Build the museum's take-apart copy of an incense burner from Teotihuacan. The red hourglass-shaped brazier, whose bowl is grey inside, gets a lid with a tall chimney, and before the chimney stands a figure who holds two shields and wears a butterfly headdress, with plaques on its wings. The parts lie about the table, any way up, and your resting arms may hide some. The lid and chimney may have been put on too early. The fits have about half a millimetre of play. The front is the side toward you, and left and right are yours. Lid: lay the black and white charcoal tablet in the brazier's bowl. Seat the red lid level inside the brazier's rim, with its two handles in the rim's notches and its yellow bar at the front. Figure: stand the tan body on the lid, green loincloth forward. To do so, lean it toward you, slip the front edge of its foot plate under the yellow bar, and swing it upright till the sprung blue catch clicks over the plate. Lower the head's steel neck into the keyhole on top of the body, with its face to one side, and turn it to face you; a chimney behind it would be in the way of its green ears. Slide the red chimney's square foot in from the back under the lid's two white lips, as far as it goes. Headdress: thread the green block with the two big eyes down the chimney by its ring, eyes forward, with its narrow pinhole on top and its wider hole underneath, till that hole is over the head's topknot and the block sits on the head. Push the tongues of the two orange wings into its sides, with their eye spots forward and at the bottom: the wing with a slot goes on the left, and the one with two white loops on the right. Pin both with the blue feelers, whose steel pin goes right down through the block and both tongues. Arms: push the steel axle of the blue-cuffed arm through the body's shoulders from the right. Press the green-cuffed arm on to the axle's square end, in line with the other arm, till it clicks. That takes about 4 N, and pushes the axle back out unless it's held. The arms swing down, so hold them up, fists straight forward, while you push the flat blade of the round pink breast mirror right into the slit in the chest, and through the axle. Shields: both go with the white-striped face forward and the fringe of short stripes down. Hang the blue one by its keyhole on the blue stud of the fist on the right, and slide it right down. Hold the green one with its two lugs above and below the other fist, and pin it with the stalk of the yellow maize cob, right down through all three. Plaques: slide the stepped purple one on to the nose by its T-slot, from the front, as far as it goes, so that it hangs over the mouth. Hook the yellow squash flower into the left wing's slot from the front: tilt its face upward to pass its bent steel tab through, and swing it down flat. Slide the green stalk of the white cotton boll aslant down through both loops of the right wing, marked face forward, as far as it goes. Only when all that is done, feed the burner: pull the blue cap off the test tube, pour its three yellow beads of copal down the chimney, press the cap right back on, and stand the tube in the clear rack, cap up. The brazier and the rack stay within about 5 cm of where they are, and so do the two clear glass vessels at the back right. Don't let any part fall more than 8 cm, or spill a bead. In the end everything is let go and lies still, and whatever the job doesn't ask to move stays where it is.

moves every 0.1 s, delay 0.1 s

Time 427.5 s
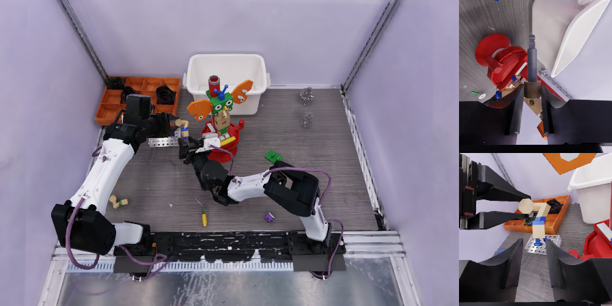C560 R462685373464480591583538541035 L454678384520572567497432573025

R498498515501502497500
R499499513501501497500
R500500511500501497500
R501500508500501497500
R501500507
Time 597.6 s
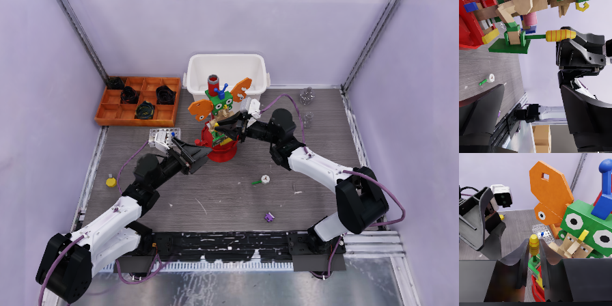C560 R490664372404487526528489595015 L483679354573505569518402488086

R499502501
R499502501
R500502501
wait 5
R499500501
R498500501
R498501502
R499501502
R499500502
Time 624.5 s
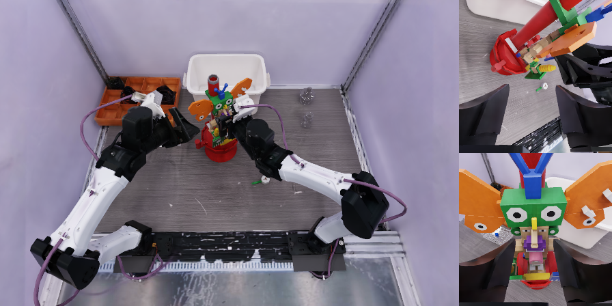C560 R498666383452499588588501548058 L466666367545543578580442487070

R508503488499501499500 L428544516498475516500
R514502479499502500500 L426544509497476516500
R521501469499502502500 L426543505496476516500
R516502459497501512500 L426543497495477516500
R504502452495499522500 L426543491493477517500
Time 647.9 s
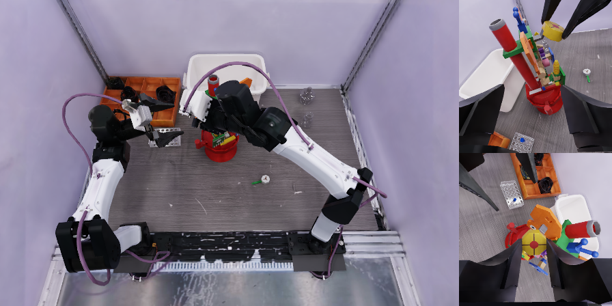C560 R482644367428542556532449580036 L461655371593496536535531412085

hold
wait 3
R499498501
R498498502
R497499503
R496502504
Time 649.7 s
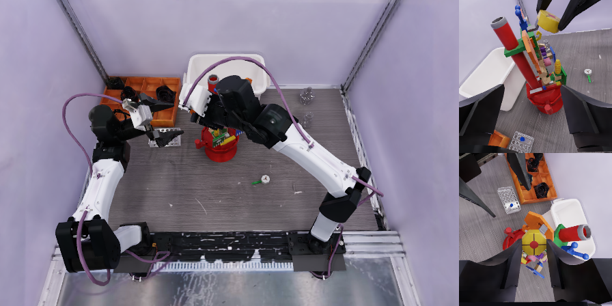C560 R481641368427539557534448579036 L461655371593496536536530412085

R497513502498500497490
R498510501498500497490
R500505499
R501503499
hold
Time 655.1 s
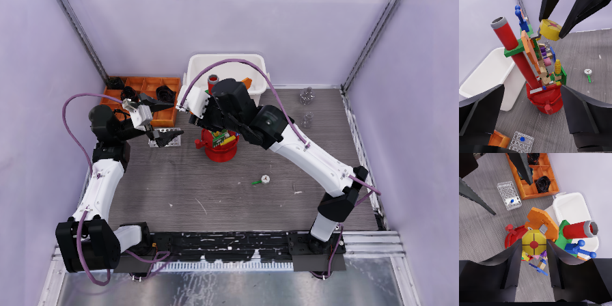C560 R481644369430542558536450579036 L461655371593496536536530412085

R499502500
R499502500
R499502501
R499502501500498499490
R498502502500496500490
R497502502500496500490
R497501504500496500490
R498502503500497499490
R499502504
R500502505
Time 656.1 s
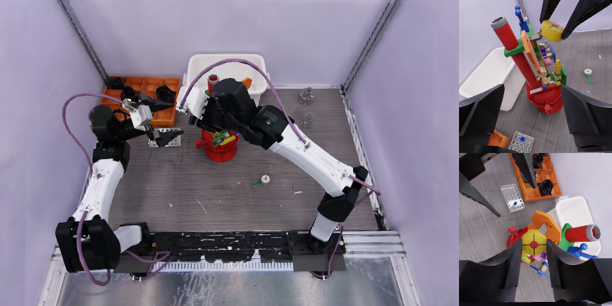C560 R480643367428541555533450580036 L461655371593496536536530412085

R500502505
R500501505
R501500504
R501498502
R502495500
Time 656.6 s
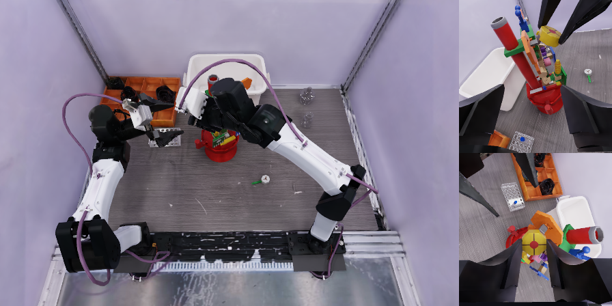C560 R479645369428543555532450581036 L461655371593496536536530412085

R501494499
R501495499
R502499499
R501502499
R501503499
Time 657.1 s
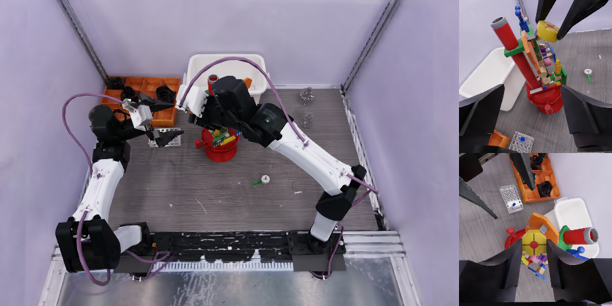C560 R479643369427541555532450580036 L461655371593496536536530412085

R501503499
R501502499
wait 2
R502502501
R503502502
R503502502
R502502501
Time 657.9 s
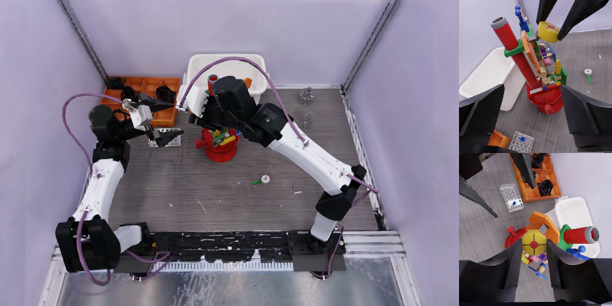C560 R480644369428542555532450580036 L461655371593496536536531412085

R501502500
R501502499
R501502499
hold
hold
R501496500
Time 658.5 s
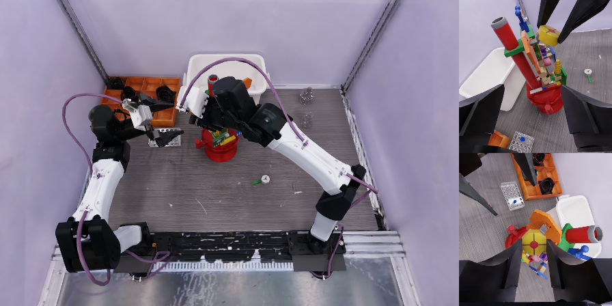C560 R480646369428543554531450581036 L461655371593496536536531412085

R501495500
R501495500
R501495500
R501495500
R500497500
R499498500
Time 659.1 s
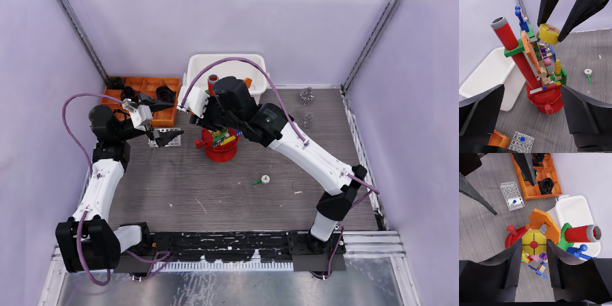C560 R481644369428542555532450581036 L461655371593496536536531412085

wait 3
R499501501
R498500501
R498500502
R497500502
R497500502
R498500502
R497500502
R497500502
R497500502
R498500502
R497502503
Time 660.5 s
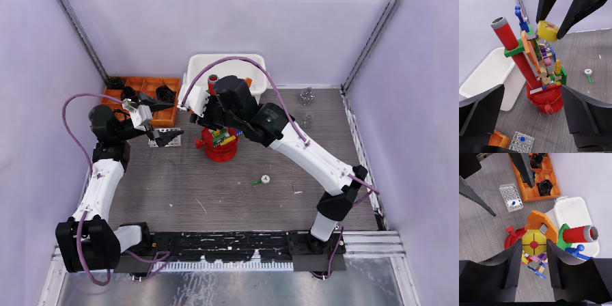C560 R480643369427541555532450580036 L461655371593496536536531412085

R497503503
R498504503
R499503503
R500503502
R501503502
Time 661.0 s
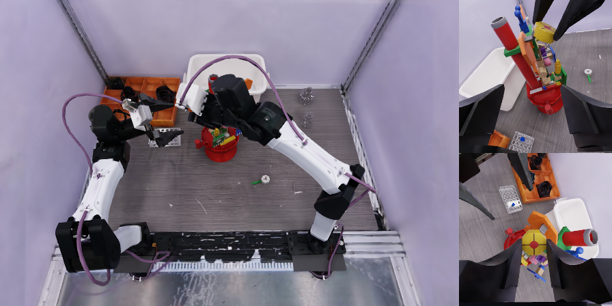C560 R479643370427541555532450580036 L461655371593496536536531412085

R501503501
R501503501
R501503501
R501503501
R501503501
R501502501
R501502501
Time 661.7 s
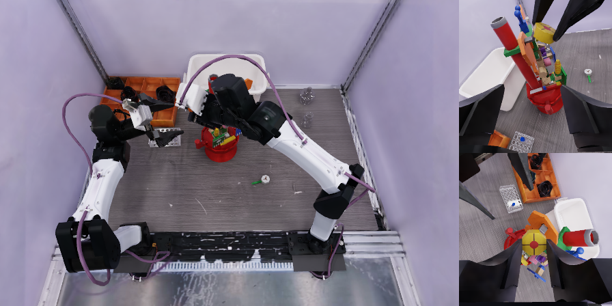C560 R479644371428542555532450580035 L461655371593496536536531412085

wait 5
R498499500501501501490
R496499501501502502490
R495500503502503503490
R493500505502504504490
R494500507504504505490
R495501507505504505490
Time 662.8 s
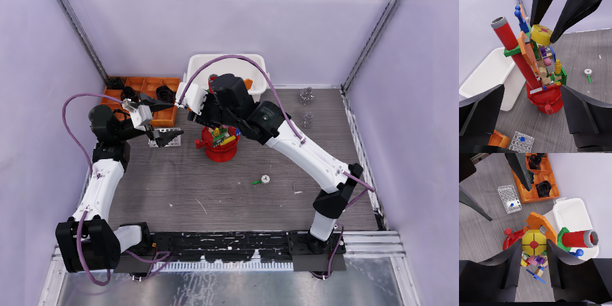C560 R479644372428540556534449579035 L461655371593496536536531412085

R496501506507504506490
R499498503508503506490
R502498501508503506490
R502498501509502505490
R501498501509502505490
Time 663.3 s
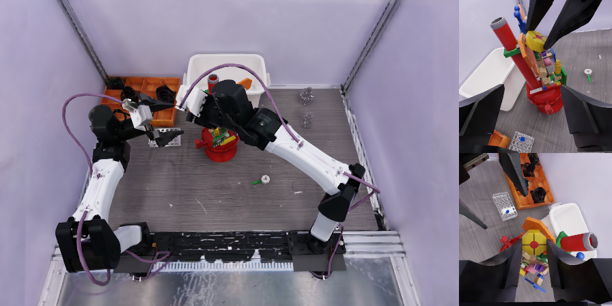C560 R477645374426531559538446575035 L461655371593496536536531412085

R501498501509502505490
R501498502509503505490
R501498502509503505490
R501498501507503504490
R502497501505503503490
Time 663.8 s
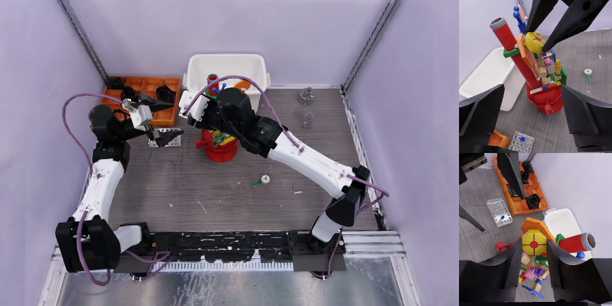C560 R477646374424523561540442571035 L461655371593496536536531412085

R502497501504503502490
R502498500503503502490
R503498500503502501490
R503498500502502501490
R502498500
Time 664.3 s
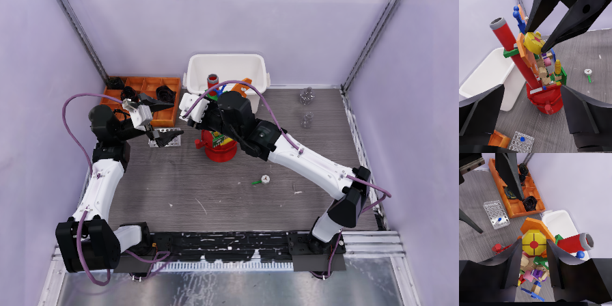C560 R477646374425520563541440569035 L461655371593496536536531412085

R502498500
R502498500
R502498500
hold
hold
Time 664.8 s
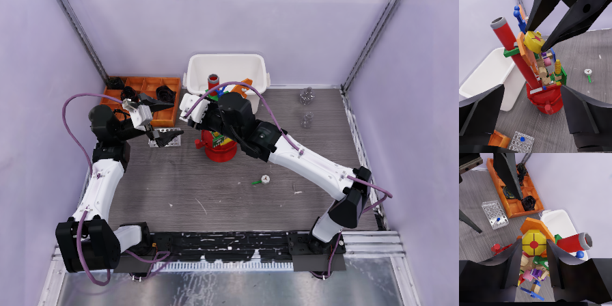C560 R477645374426520564542440568035 L461655371593496536536531412085

hold
R500500500503500502490
R500500500506500503490
R500501500509500504490
R499500501511500504490
R498500502511500505490
R498500502511501505490
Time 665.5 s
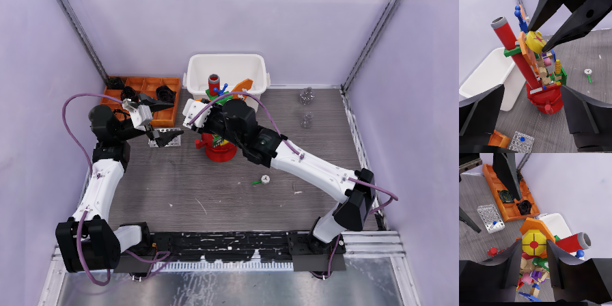C560 R478646374425510565545436562035 L461655371593496536536531412085

R498500502511501505490
R498500502511501505490
R498500503511500506490
R499499504511500506490
R499499504511500506490
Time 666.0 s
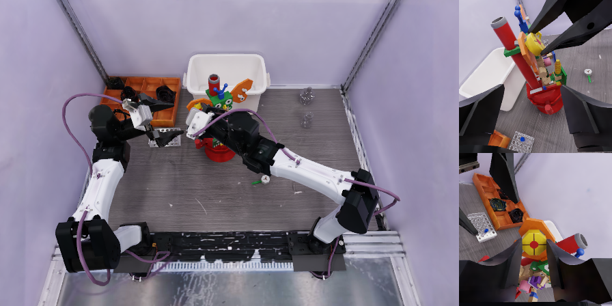C560 R477647374424496565549431553035 L461655371593496536536531412085

R499499504511500506490
R497499503511499506490
R497499503512499506490
R496500503512499505490
R495501504512499506490
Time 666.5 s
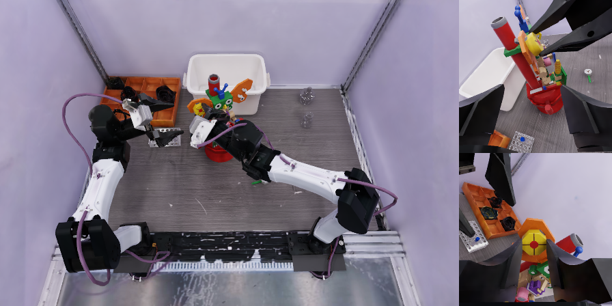C560 R478647374426483564554428544035 L461655371593496536536531412085

R493502504512498506490
R493504505512498505490
R493504504512498505490
R494503504512498505490
R495502504509497504490
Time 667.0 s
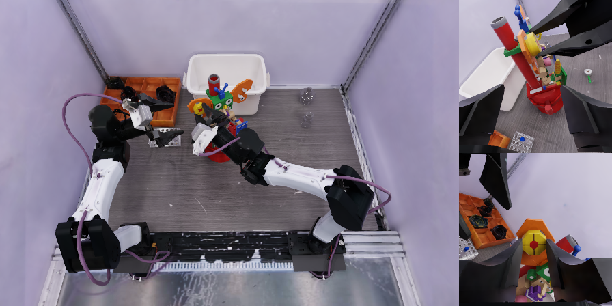C560 R478648374428470562560427534035 L461655371593496536536531412085

R495502504507497502490
R495501503504497501490
R495503503503498500490
R495503503502498499490
R495503503502498499490
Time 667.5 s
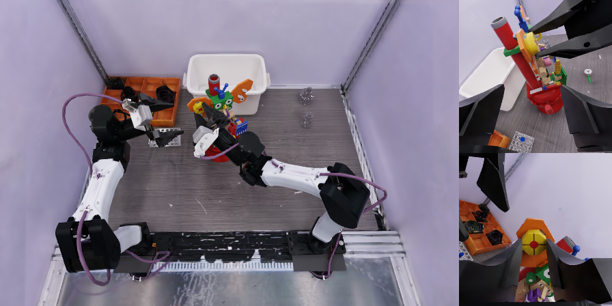C560 R478647374428465560562428531035 L461655371593496536536531412085

R495503502
R496503502
R497503501
R497502501
R498502501
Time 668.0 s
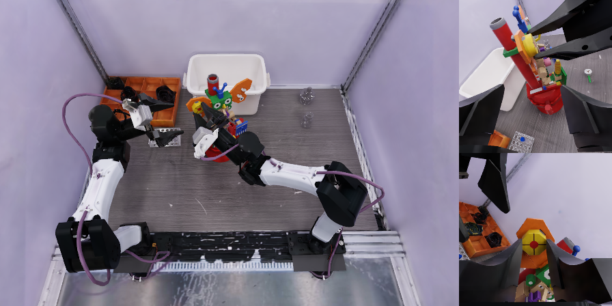C560 R477648375427464558561427531035 L461655371593496536536531412085

R498502501
R498502501
R498502501
R499502501
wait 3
R499500501500500500528
R499501501500500500528
R500500500500500500524
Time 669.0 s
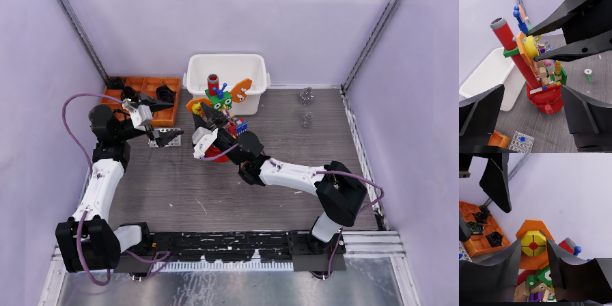C560 R476648375427465558560426531061 L461655371593496536536531412085

hold
R501498499
R501498499
R501498499
R501498499
R501498499
R505498494
R509498490502499502500
R517504485501500502500
R524510479500500502500
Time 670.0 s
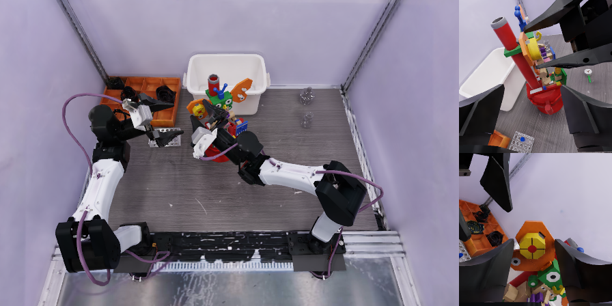C560 R477650375427466559560426531062 L461655371593496536536531412085

R523531478485502500500
R517548479471504499500
R500550469457504502500
R483552455447502504500
R482543450444500509500
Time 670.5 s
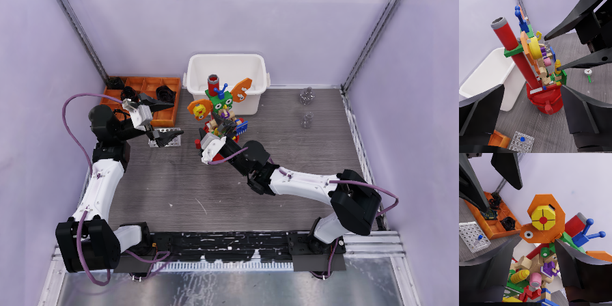C560 R480661365428484567561439550062 L461655371593496536536531412085

R491525455444502516500
R519516478446508522500
R537514495447513526500
R550520507448518527500
R556526513449521527500
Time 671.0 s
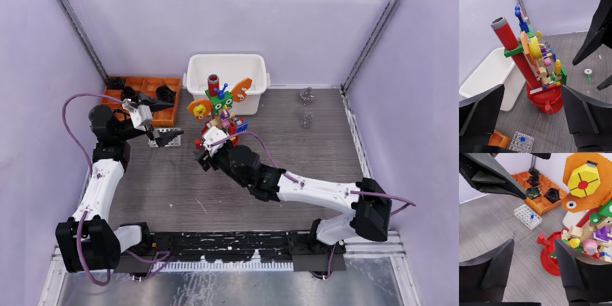C560 R484668357433510574574493567062 L461655371593496536536531412085

R554536509449522525500 L500503508501492505500
R551546502449522522500 L500506515502483510500
R545562498448523516500 L507489517514475522500
R541574495446524511500 L512472516524470532500
R538579492446526507500 L528466517531474542500
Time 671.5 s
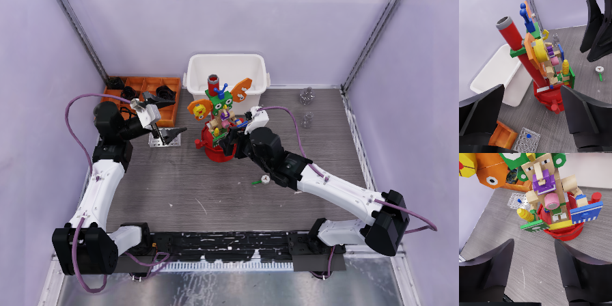C560 R504678363453536580585544530062 L466650373587502548542545422085

R537579490446528505500 L538472521532477548500
R536572487448531504500 L550490519526484547500
R537561484451534505500 L555505517521488545500
R537551480454537504500 L544512510514492535500
R538546477455539503500 L534506503511496525500
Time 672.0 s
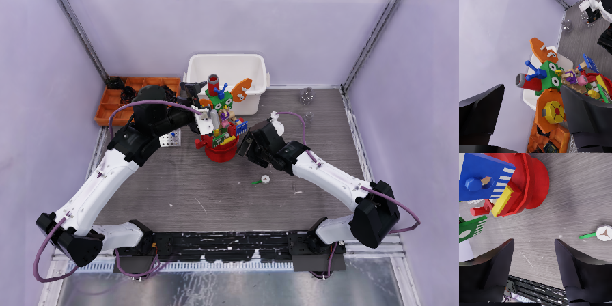C560 R518702361477577560581549468062 L493638373579520558516585449085

R539541474456541501500 L513501503508496514500
R540537470457542500500 L502498505506496507500
R540532467458543498500 L497500506503496504500
R539527464459544497500 L499500504502498502500
R531524477469537497500 L501500503
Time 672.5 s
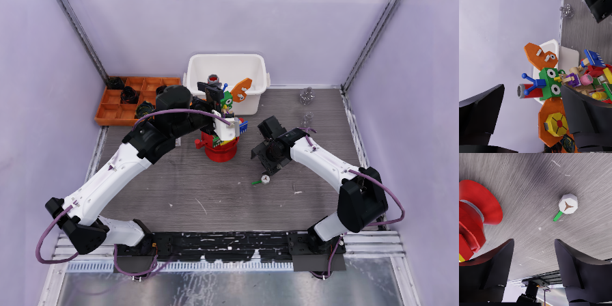C560 R531713356497597525550523417062 L495638373575525562507589455085

R523523490477531498500 L502499502
R517526488483520497500 L503499502
R513529482485511496500 L503499501
R509522480489505497500 L503499501
R507518479490503497500 L502498501
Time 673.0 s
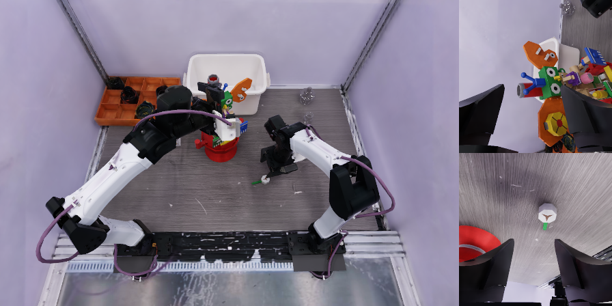C560 R536720356502600509528508404062 L496639374574526562506589455085

R507514481491502497500 L501496501
R506512483492502497500 L501496500
R506512483492502497500 L501497500
R506512483492501497500 L500498500
R506511484493501497500
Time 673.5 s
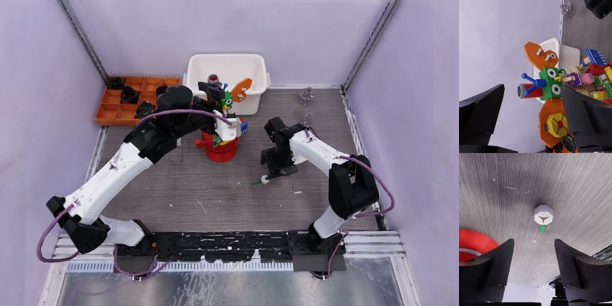C560 R536721354502600506526505404062 L496638374574525562507589456085

R505507488495500498500
R503503491497500499500
R502500495
R501500497
R500499498
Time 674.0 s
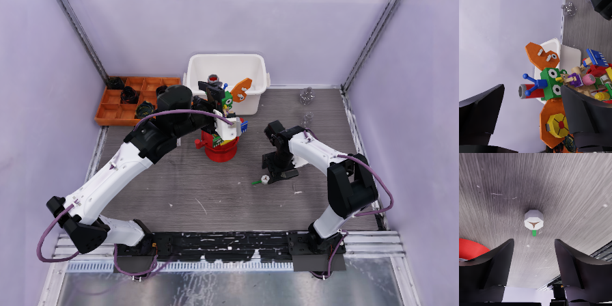C560 R538724352504600502526501403062 L496638374574525562507590456085

hold
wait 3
R501506502500500499494
R502514504500500499494
R501513504500500499495
R501517506
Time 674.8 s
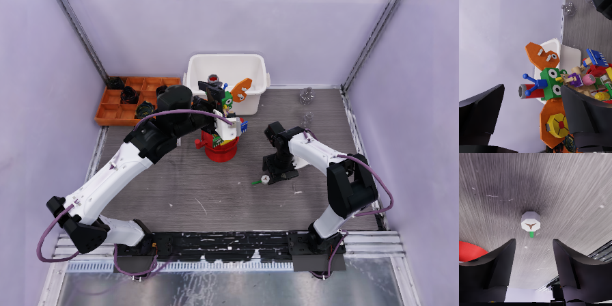C560 R538725350505600500526499403057 L496638374574525562507590456085

R500518508
R500519508
R500515508
R500512509
R500511509
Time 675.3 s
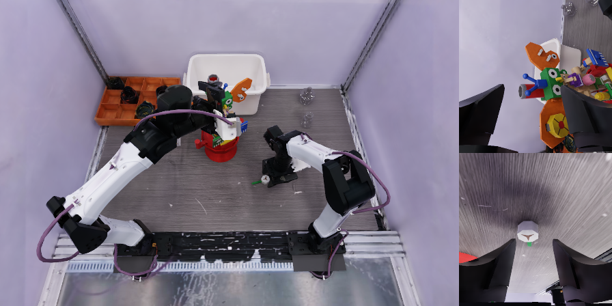C560 R538730350505600499526498403057 L496638374574525562507590456085

R501513508
R501512507
R501512508
R500511508
R501510508
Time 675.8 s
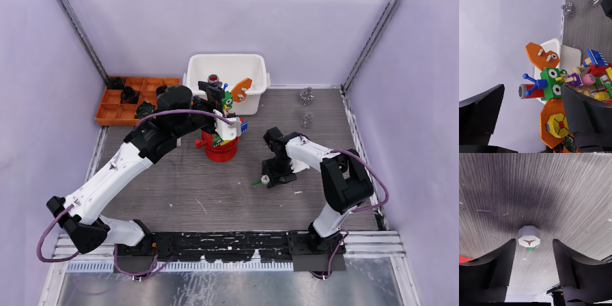C560 R538733350505600500526499403057 L496638374574525562507590456085

R501508507
R501506507
R501505506
R501505506
R501505506
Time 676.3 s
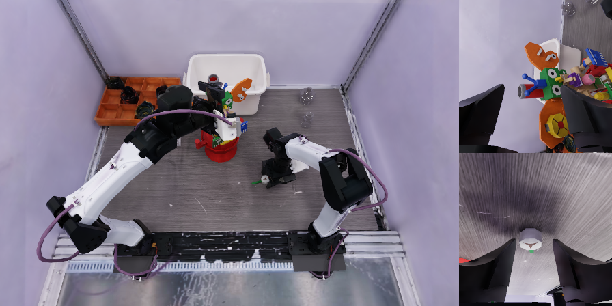C560 R538734351505600500525499403057 L496638374574525562507589456085

R501504505
R501502504
R501500503
R501500502
hold
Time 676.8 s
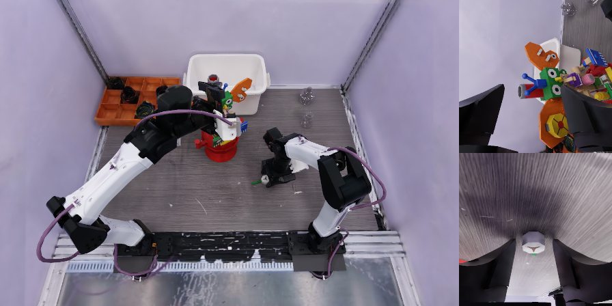C560 R538735352504600501525500403057 L496638374574525562507590456085

hold
hold
hold
R501500500500500499460
R500499500500500500460
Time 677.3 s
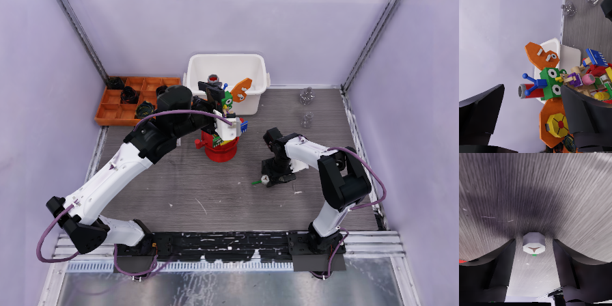C560 R538735352505600501526500403046 L496638374574525562507590456085

R500499500500500500471
R500499500500501500486
R500499500500501500486
R500499500500501500486
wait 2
R500492500
R500485500
R500474499
R499463501
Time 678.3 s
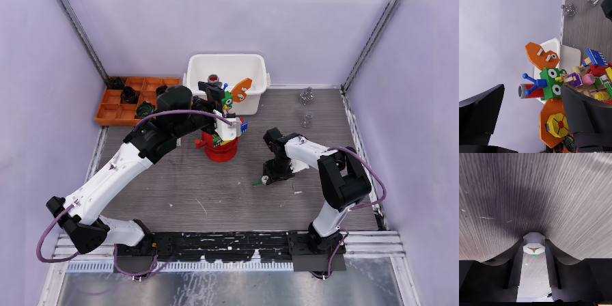C560 R539734351506600499526498403031 L496638374574525562507590456085

R498459503
R498460502
R500472499
R500482498
R500488499
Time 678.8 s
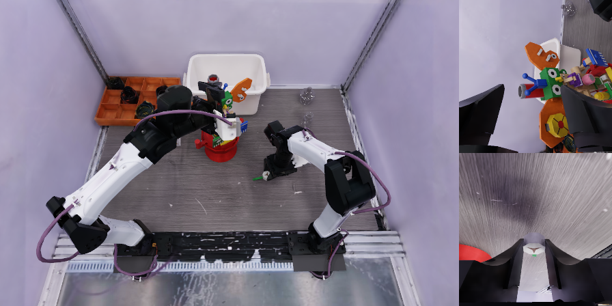C560 R539725352506600500526498403031 L496638374574525562507590456085

R499489501
R498489503
R498489504503500501490
R497489504503500501490
R498491503
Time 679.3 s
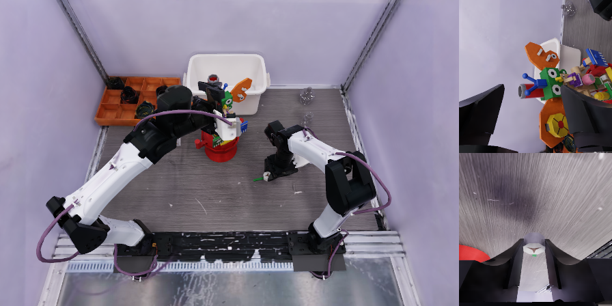C560 R539724352506600500526498403031 L496638374574525562507590456085

R498495501
hold
hold
hold
hold
